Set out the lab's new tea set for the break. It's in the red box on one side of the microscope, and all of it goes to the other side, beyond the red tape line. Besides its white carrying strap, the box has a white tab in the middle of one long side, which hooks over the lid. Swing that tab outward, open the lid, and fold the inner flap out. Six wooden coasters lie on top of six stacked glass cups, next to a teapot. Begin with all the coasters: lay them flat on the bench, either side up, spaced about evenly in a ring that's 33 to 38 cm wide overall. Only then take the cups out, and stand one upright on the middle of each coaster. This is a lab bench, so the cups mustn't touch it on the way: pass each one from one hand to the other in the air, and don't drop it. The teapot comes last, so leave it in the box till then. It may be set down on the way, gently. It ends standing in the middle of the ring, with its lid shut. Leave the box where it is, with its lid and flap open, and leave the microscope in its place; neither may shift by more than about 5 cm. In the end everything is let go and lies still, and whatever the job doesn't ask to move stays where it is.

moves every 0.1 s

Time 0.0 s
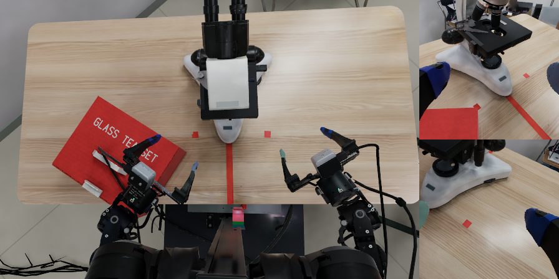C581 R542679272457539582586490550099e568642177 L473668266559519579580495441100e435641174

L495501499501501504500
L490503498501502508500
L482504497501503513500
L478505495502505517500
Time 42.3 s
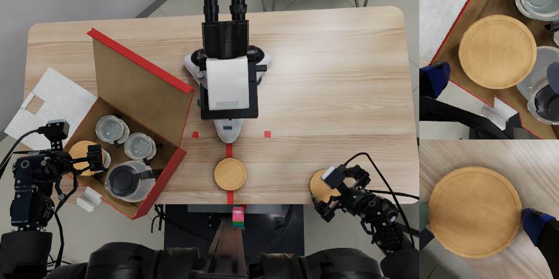C581 R568728245470590531572500569093e581639194 L403693262493598520599505510100e412630199

R504502499500501500507e505495506
R501491498499500500505e510487503
R499483497
R487480502
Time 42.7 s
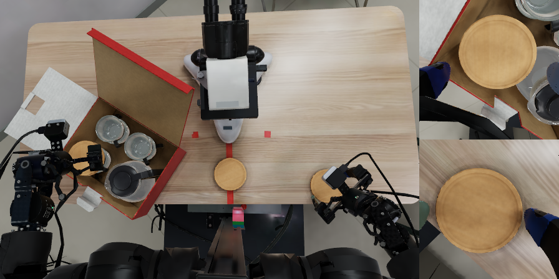C581 R568725245470590530573501569098e584636194 L403693262493598520599505510100e412630199

R478481505499499501500
R467486506499499503500
R465490508499499502500
R462492508499500503500
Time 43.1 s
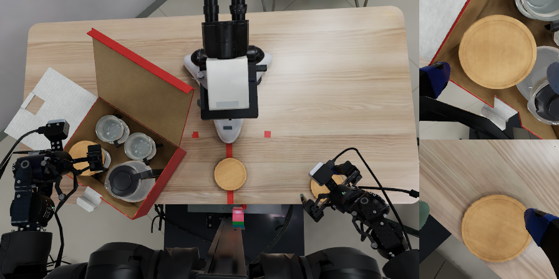C581 R557720247470591527572503569098e584636193 L403693262493598520599505510100e412630199

R472494506500500503500
R473496506500499503500
R469497506499499502500
R459495508499499504500
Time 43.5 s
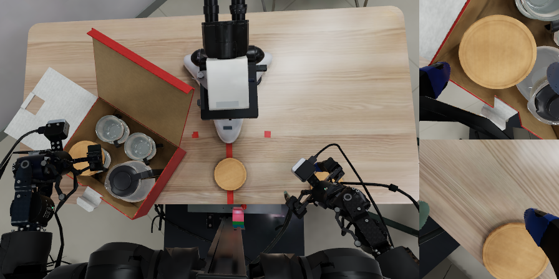C581 R546719248467591525571506570098e581640194 L403693262493598520599505510100e412630199

R472496506
R473497507500500503500
R468498507499500502500
R458496508499500503500
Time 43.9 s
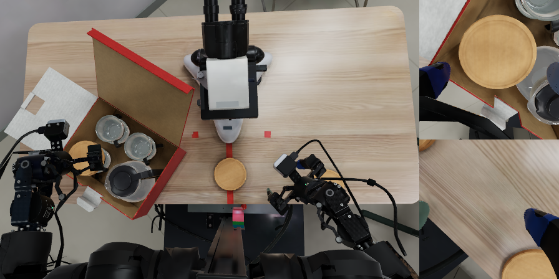C581 R534718250465591523572510569098e576646195 L403693262493598520599505510100e412630199

R473497506
R473497507500499502500
R469499507499499502500
R459497508499499504500
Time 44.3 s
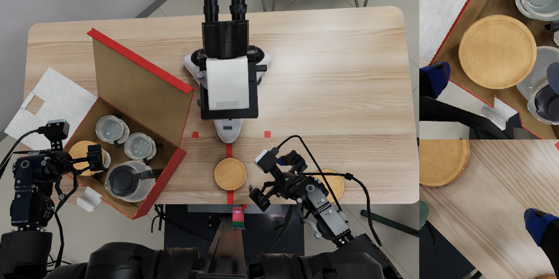C581 R522717252462590522571513569098e570652197 L403693262493598520599505510100e412630199

R475498505
R478499505499500501500
R477500505
R472498505499500502500
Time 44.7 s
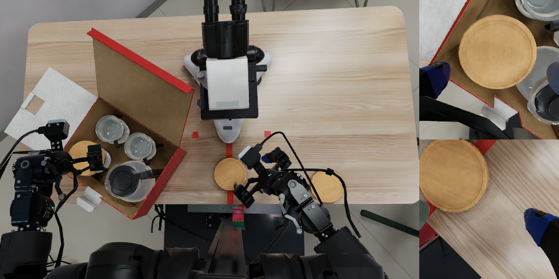C581 R512717254461590521571515569098e563656200 L403693262493598520599505510100e412630199

R479499504
R485501504499499501500
R490500502
R492500501
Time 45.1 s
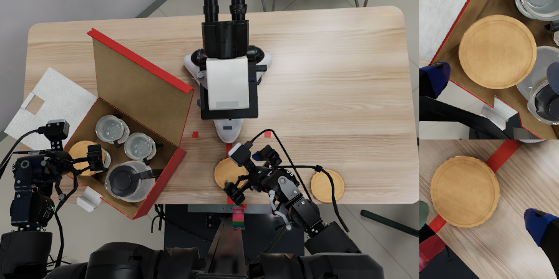C581 R507717255460589520570517569098e560659202 L403693262493598520599505510100e412630199

R491500501
R491500502
R492500502
R492500502499500501500
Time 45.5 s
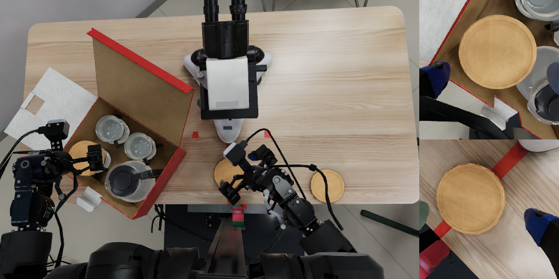C581 R504717255459589519570517569098e558660203 L403693262493598520599505510100e412630199

R492500502
R495501501
R496500500
R498500500
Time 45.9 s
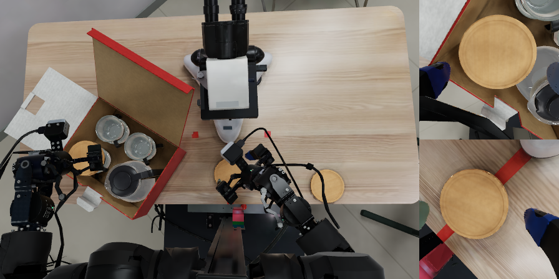C581 R502717256459589519570518569098e556660204 L403693262493598520599505510100e412630199

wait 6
R497508499 L498509501501498501500
R495515497 L497517502
R495519496 L498520500
R497518497 L501519499
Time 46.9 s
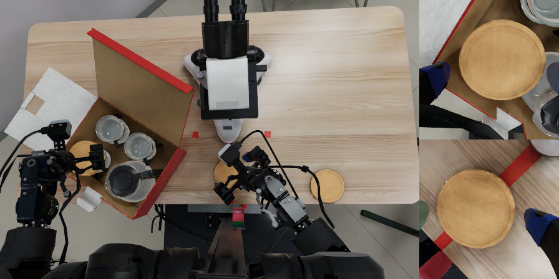C581 R500722255458589519570518569098e554661204 L401698263491597520599507511100e413632200

R495512494501500498500 L501517499
R493507491503500497500 L501516499
R493506492508500493500 L502515499
R497509493511499488500 L502514499
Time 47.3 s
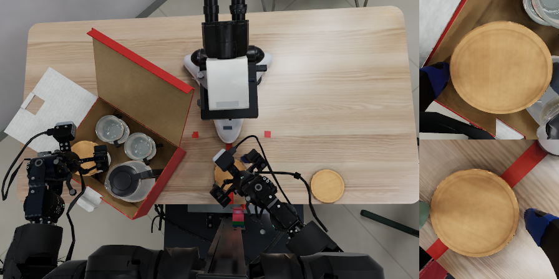C581 R499725254467590527571505570098e552661203 L401703263491597521599506511100e414635201

R496505495506499493485 L501510499500499499484
R495502497501500499485 L501504500500499499484
R499501500500500500490 L501502500500500500491
R500501499500500500491 L502502500500500500491
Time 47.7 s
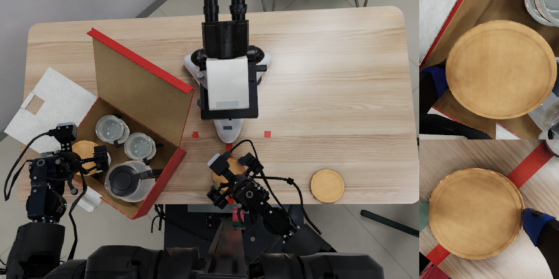C581 R498726253470591530571500570093e551661202 L401704263492598520599506512094e414636201

R507495500500501500491 L504496500501501500491
R514488501500502500490 L507490500
R524486505500503501490 L509485501501503500490
R536491508500504500490 L510483502501504501490
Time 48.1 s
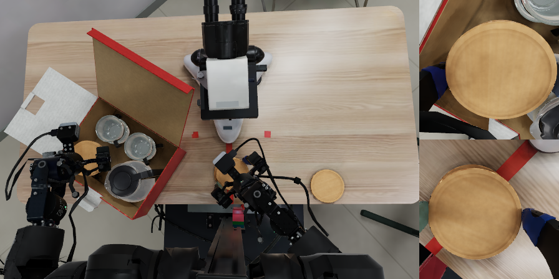C581 R503722254470590531573501568093e554660200 L404701263493597521599506509094e414634200

R533494507500504499490 L509485502501504501490
R532496506500504499490 L517486500502505501490
R534497506500504500490 L524484499502507502490
R541498509501504499490 L529483499502510501490
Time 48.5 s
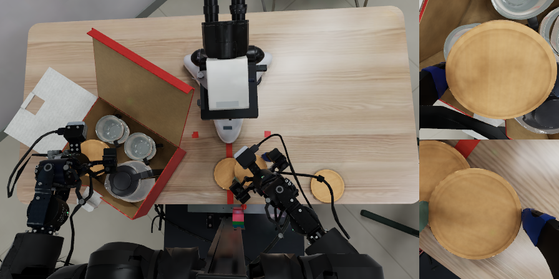C581 R516721257472591532577501564093e561657199 L412696262494597524600506501094e413632198

R526498506 L518488500501506501490
R526499505501502500490 L520491499501506500490
R530499506500503501490 L528491497501509500490
R542500509500504498490 L536489497501511499490
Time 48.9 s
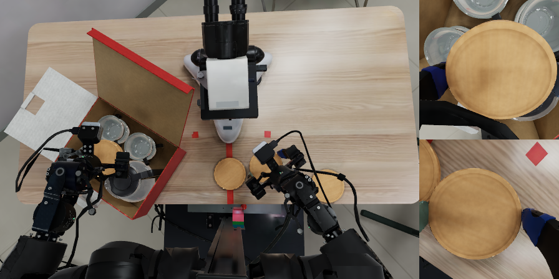C581 R526721260473590534580502561093e567654199 L422692262497597526599506491094e413630197

R526500506 L522492498501507500490
R527501504500502499490 L522494498501507499490
R531501505500503501490 L529494496499508498490
R544501508500505498490 L538493495499511497490
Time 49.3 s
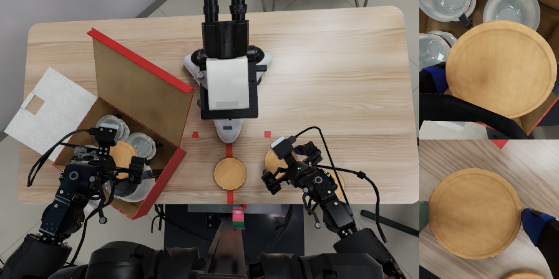C581 R537721263474590535582502557093e571652199 L432690260502597525598504480094e413630197

R528501504500503498490 L523494499501507498490
R526500504500502499490 L524496499500506497490
R531501505500503501490 L530496497499508496490
R544501508500504498490 L539495496499510494490
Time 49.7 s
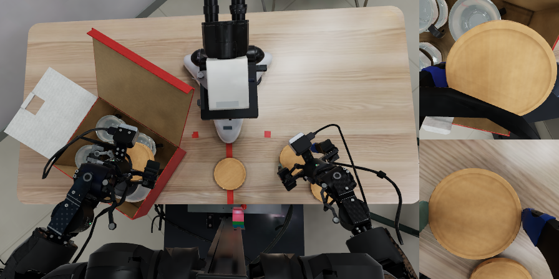C581 R548722265475590535584502554093e574649200 L443688259508597524595499470094e413632200

R529500505500503498490 L524496498499506496490
R527500506500503499490 L524499499500505495490
R531500509501503501490 L529500498500506495490
R543500511501504499490 L537501495499508493490
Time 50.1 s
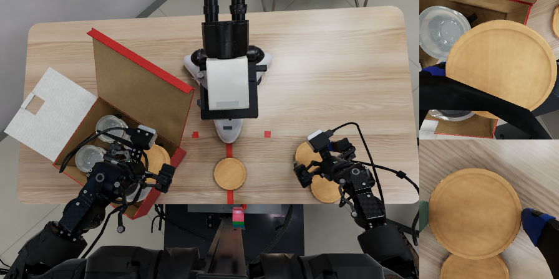C581 R559723267477591536586502551093e577647202 L454688258516596521592493462094e414636203

R528499507501503499490 L523499498500505496490
R527500507501503499490 L515499499501502498490
R532501507500503500490 L514500499501502498490e500501507
R543502509500505499490 L518500497500503497490e501502508
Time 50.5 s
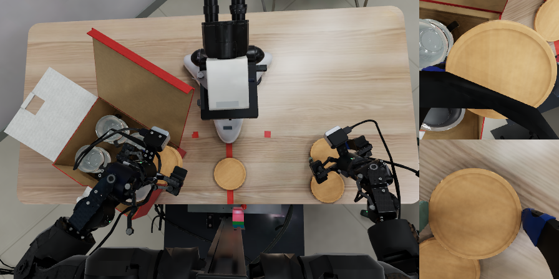C581 R570724269478591536588502547093e578647205 L461689257521596520590489458094e416639205

R528500508501504499490 L511499498
R527503507501503499490 L504499500
R531507507501503500490 L501499501
R528507505500504499490
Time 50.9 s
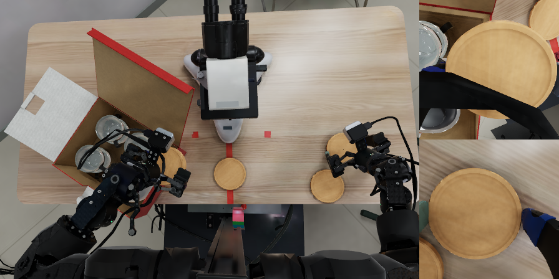C581 R583725272481590539591501542093e578647210 L462689257522596519589489456094e416639206

R517509502499503499490
R511510502e500499515 Le497495504
R506507501500501500514e502497510 Le496494504
R504501499500501500507
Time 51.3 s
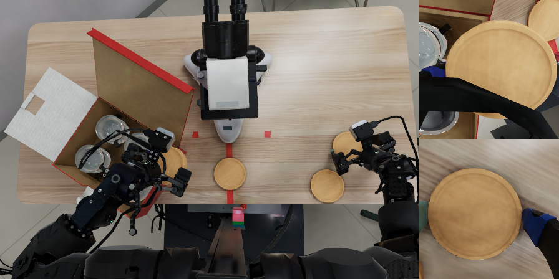C581 R586728274482590540591500540096e579646214 L463689257522595520589488456094e415638206

R501490498500500500505
R499482498
R491480498500498500500
R483481498500497500500
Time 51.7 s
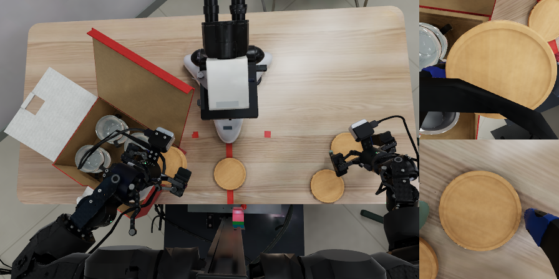C581 R583723273481591538591502541099e581644211 L463689257522595520589489457094e415638206

R470486495499495502500e509488489
R466489494499495502500e507490491
R466492492499494501500
R464496490499494502500
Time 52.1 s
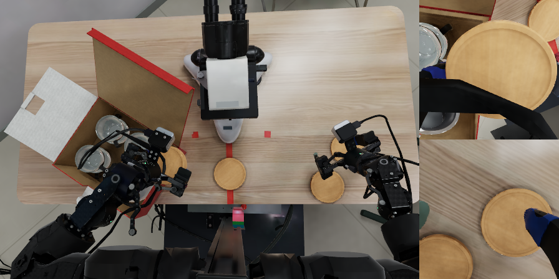C581 R570719271477590537589504546099e583641207 L463689257522595520589489457094e415637207

R464496491499494502500
R462497492499495502500
R461497492499495502500 Le497496503
R459498491498494503500 Le497496503
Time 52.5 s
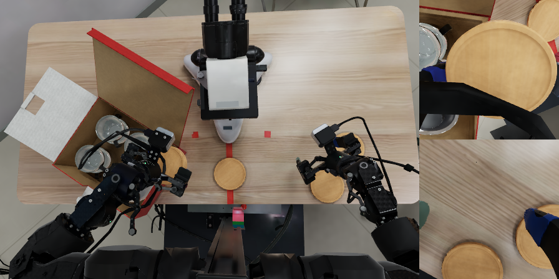C581 R557718268474591533586506551099e582643205 L463689257522595520589488457094e415637207

R460498491499494502500
R461498492499495502500
R460497492499495503500
R461497492499495503500
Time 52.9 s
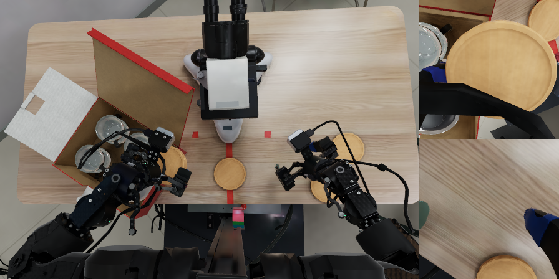C581 R542718264470591529582510556099e578646205 L463689257522595520589489456094e414637207

R461497493499495502500
R460497494500495502500
R460497495500495503500
R461497494499495503500
